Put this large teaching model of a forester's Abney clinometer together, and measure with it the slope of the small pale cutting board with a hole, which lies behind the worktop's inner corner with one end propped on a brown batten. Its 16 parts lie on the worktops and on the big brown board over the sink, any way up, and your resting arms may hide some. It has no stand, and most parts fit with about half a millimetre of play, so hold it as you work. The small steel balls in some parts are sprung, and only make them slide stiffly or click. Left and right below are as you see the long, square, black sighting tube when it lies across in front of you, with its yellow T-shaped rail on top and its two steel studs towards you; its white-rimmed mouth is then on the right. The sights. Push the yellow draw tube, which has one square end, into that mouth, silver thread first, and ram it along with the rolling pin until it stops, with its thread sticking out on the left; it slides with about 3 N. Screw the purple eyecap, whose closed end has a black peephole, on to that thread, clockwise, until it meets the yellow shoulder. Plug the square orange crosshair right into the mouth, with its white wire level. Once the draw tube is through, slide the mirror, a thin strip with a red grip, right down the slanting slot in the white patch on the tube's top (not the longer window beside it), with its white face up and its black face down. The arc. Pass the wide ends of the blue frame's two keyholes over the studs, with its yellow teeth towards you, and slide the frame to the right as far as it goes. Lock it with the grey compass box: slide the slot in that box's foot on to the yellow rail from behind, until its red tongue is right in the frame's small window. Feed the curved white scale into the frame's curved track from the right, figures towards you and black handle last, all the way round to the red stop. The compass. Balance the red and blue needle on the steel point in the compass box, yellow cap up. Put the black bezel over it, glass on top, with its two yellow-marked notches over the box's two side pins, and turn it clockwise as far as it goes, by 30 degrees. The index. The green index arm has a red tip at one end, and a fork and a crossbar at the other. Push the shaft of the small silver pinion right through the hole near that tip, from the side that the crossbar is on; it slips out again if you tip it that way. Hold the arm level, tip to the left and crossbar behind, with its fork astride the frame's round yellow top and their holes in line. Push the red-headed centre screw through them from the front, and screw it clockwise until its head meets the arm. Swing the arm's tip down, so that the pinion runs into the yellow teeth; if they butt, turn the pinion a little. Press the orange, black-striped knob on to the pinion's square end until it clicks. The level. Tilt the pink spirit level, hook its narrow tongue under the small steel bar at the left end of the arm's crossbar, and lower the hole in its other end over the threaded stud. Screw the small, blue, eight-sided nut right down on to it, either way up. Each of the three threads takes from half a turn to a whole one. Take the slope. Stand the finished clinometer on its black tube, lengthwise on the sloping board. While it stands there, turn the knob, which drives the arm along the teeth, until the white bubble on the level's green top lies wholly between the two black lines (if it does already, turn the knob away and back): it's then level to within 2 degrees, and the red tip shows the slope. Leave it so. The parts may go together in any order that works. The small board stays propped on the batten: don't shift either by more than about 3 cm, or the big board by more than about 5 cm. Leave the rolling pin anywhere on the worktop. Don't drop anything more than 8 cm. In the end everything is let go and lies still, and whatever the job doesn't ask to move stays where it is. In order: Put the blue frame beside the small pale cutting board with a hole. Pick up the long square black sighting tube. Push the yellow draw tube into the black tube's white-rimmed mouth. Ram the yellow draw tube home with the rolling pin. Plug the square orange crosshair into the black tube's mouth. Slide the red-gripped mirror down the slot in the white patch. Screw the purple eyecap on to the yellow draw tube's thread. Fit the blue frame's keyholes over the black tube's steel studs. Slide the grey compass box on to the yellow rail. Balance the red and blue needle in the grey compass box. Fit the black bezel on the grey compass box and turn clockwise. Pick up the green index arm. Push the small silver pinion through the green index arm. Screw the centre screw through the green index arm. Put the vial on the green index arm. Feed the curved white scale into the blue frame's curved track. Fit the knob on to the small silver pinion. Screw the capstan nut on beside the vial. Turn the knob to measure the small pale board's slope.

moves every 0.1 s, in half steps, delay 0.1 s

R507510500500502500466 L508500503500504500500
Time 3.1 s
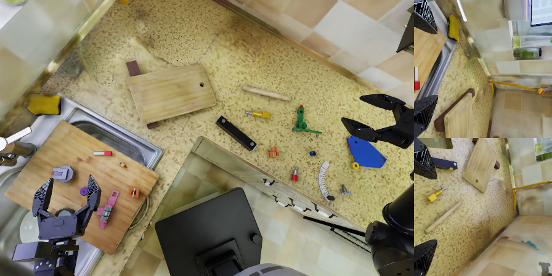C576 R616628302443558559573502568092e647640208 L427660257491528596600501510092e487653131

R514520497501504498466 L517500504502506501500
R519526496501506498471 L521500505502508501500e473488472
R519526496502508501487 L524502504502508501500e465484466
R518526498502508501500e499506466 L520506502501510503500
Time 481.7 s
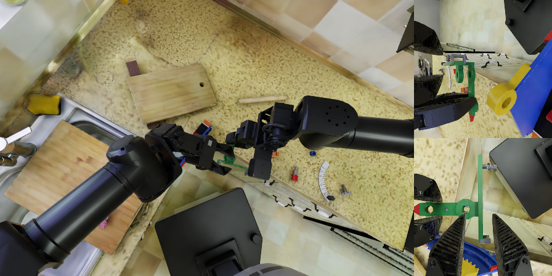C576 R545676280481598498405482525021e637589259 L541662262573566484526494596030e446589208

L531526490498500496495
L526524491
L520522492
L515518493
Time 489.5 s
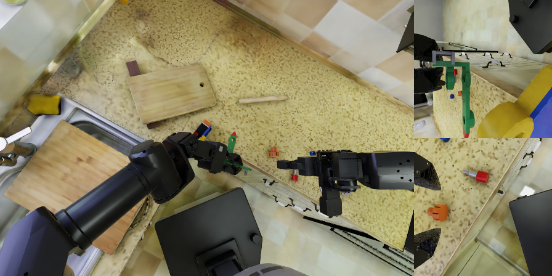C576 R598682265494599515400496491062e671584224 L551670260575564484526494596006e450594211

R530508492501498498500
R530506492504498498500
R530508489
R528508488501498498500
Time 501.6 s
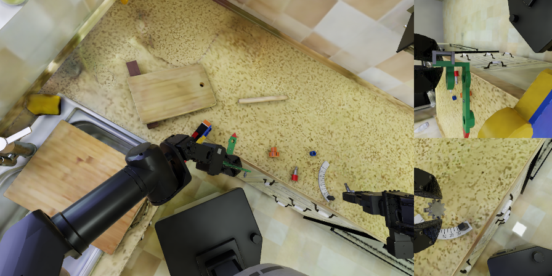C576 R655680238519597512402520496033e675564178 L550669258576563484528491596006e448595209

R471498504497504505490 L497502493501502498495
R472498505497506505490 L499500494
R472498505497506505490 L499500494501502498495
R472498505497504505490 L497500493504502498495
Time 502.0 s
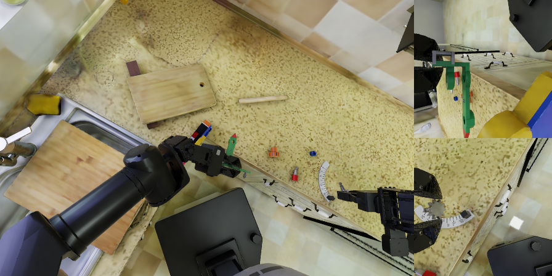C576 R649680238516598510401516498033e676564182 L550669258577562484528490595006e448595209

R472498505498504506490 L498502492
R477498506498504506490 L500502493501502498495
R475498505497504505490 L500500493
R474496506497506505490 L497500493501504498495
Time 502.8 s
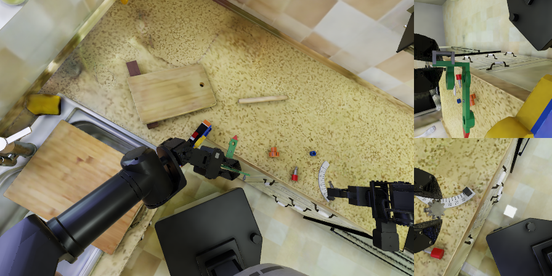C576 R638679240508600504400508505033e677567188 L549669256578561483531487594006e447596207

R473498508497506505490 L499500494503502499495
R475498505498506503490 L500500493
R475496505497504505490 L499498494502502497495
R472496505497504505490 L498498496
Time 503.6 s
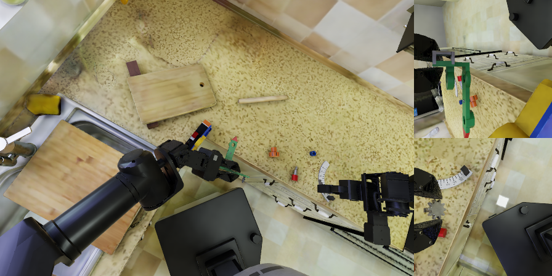C576 R627677241501600498401501511033e677569195 L548669254579560484532484593006e445596206

R471496507494506505490 L498502492
R475496507495504504490 L500500493501502498495
R475494507497504505490 L499500494
R473494508497504505490 L499500494501502498495
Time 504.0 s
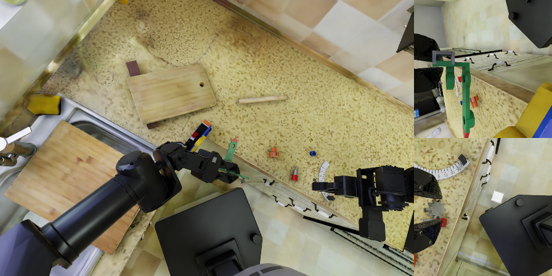C576 R620676242497600493401498515033e677571200 L548669253579559484532482593006e444597205

R473494508497506505490 L497500493501502498495
R470494508497506505490 L497500493502502497495
R471494507497506505490 L498502492
R471494507497504505490 L498502492501502498495
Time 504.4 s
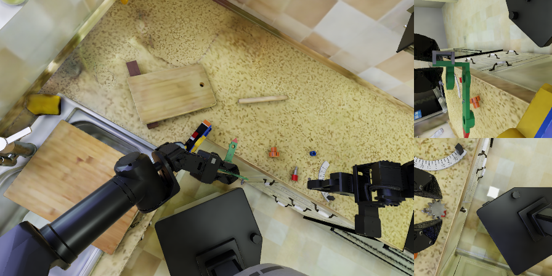C576 R615675243493599491402495519033e677573203 L548669253580558484533481592006e444597205

R473494508495504504490 L500500493
R474494509495504504490 L499500494501502498495
R474494509497504505490 L497500493501504498495
R473494508497506505490 L497500493
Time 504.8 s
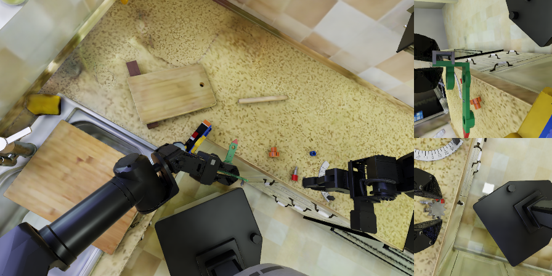C576 R610674244490599488403493522033e677575207 L547669252580558483534479592006e443597204

R473494508495506504490 L498500496503502499495
R473492508495504504490 L499500494
R473492508497504505490 L500500493502502497495
R471492507497506505490 L497500493
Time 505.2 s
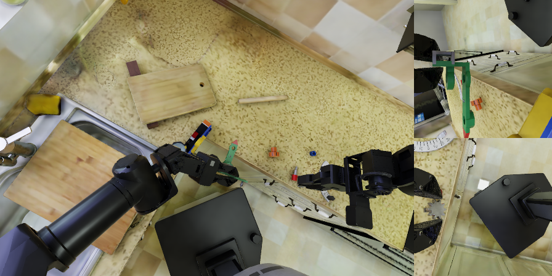C576 R604672245486598485404491525033e676576211 L547669251580557483535478591006e443598204

R471494507495506504490 L496502495
R475494507495504504490 L498500496503502499495
R474494509495504504490 L500500493
R474492509495506504490 L500498493502502497495
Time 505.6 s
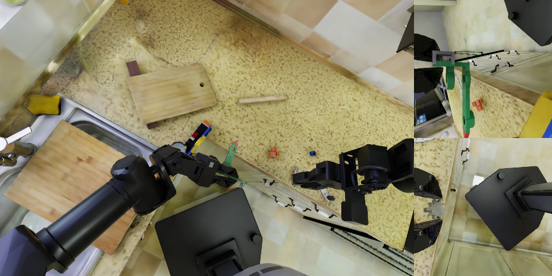C576 R599671246483597482405489529033e675578214 L547669250580557483536477590006e443598203

R471492507497504505490 L497500493
R473492508497504505490 L499500494
R471490507495506504490 L498500496501502498495
R472490510495506504490 L499500494
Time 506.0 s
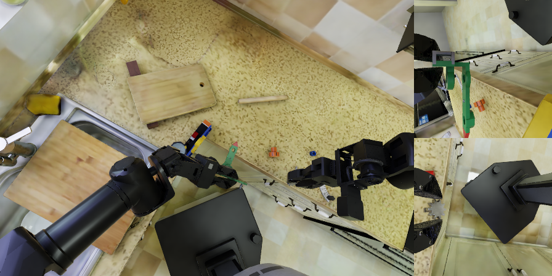C576 R593669247479595479406487533033e674579218 L546668249581556483536475590006e442598202

R470492508495504504490 L497502493503502499495
R475494507495504504490 L497500493
R475492507495504504490 L499498494502502497495
R474492509495506504490 L499498494
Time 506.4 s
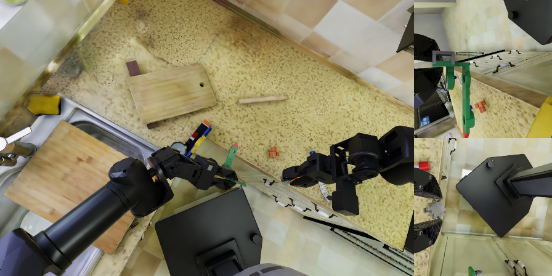C576 R588667248476594476408486536033e672581222 L546668248581556483537474589006e442598202

R473490508495504504490 L498500496
R473490508495504504490 L498500496501502498495
R472490510495506504490 L499500494
R471490507495506504490 L499500494503502499495
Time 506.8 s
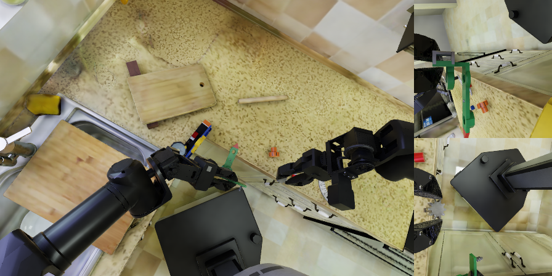C576 R582665249472592473410485540033e671582225 L546668248582555482537473589006e441599201

R471490507497504505490 L499500494
R475492507498504503490 L499498494502502497495
R474492509496504502490 L499498494
R473490508495504504490 L496500495
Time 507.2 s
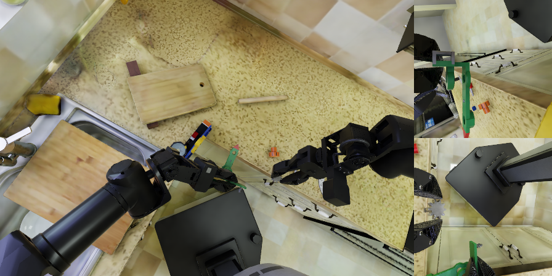C576 R577664250469591471411484543033e669583229 L545668247582554482538471588006e441599201

R471490507495506504490 L499500494503500499495
R473490508495506504490 L499500494
R471490507495504504490 L498498492501502498495
R472490510495504504490 L497498493502504497495
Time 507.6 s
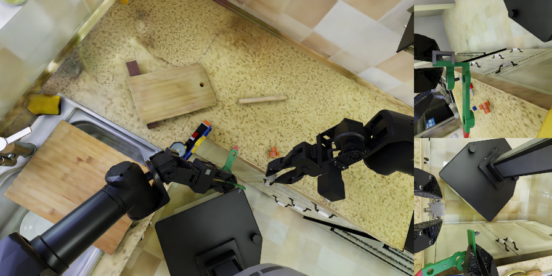C576 R571662251466588468413483547033e667584232 L545668246582554483538470588006e440599200

R470488508495506504490 L497500493
R474490509495506504490 L498502496
R475490507495504504490 L498500496
R473490508495504504490 L499500494501502498495
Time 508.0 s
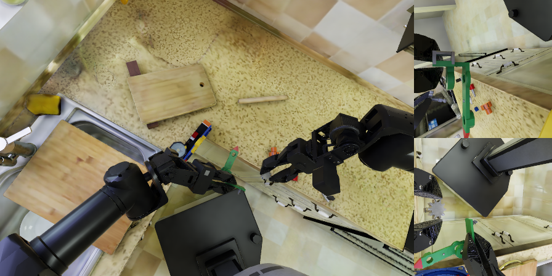C576 R566659252462586465415483551033e664586236 L545668245583553482539469587006e440599199

R470490508495504504490 L500500493
R472490510495506504490 L497500493503502499495
R473488508495506504490 L497500493
R473488508495504504490 L499498494502502497495
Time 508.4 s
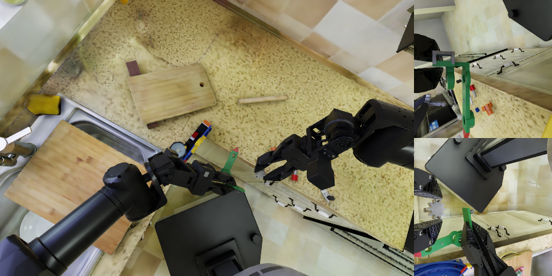C576 R560657253459583463418483554033e662587239 L544668244583553482539468586006e439600199

R470488508495504504490 L499498494
R473490508495506504490 L498500496
R475490507495506504490 L498498496501502498495
R475492507496504502490 L499498494
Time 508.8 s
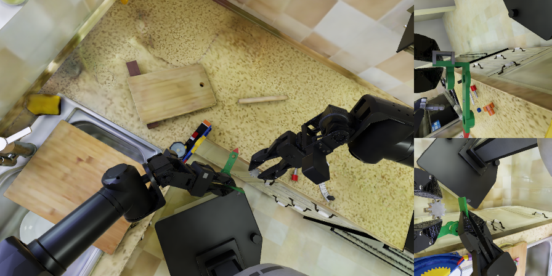C576 R555655254456581462419483557033e660587242 L544667243583552482540466585006e439600198

R472490510496504502490 L499500494503502499495
R471488507495504504490 L499500494
R475490507495506504490 L500498493502502497495
R478492507496504502490 L499498494
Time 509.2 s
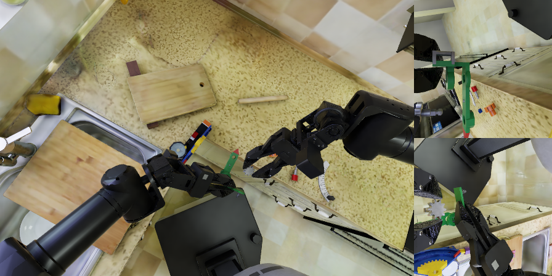C576 R550653255453579460421484560033e657588244 L544667243583552481540465584006e439600198

R478492507498504503490 L498500496
R481492506498504503490e491512506
R484494506496504502490e492512504 L499500497
R490500500
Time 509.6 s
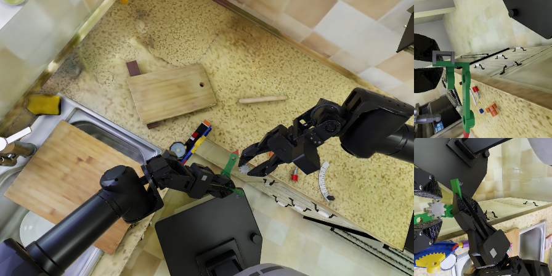C576 R546651257451577460423483562033e655589246 L544667242584551482540465584006e438600197

R492502502 L501498496503502499495
R491504506497502501490 L501498496
R488504506 L499498497
R489504505496502502490
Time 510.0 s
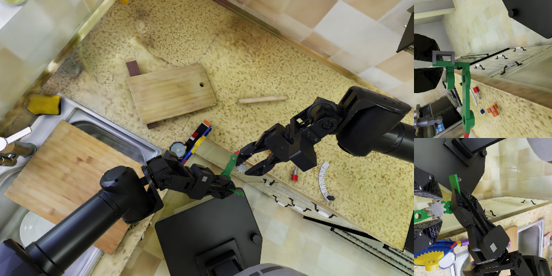C576 R544651257450576459424484563033e654590247 L544667242584551481541464584006e438600197

R491502503 L498500499
R492502504 L499500497501500498495
R491502503499502502490
R491502503
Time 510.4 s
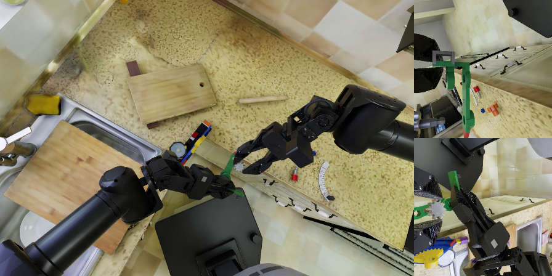C576 R543652258449575458425484564033e653591248 L543667242584551482541463584006e438600197

R493504503497504501490 L499500497
R493504503
R498506503
R498508503 L500500500501502498495
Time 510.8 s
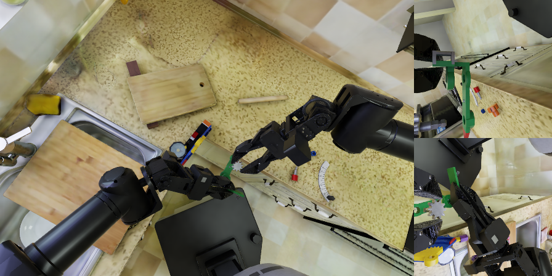C576 R541652259448574458426484565033e652591249 L543667241584551482541463584006e438600197

R501508503
R501510503
R501510503
R501512503
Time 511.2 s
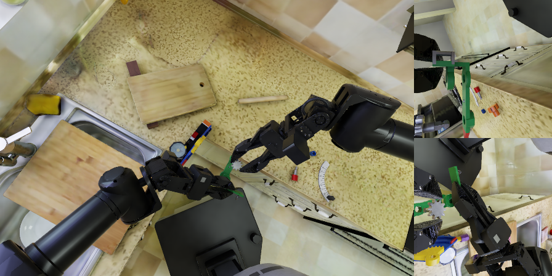C576 R541653260447574458426484565033e652592249 L543667241584550481541463583006e438601197

R500508500
R500506500
hold
hold
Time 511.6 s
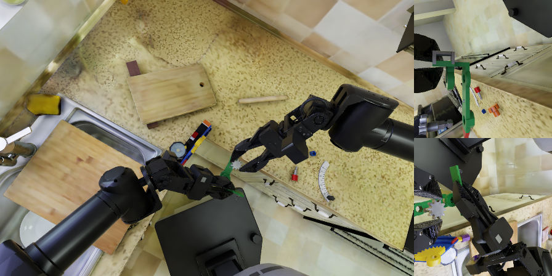C576 R541654260448574458426484565033e652592249 L543667241584550481541462583006e438601197

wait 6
R502502501
R502506501
R503508502
R503506502498500499490
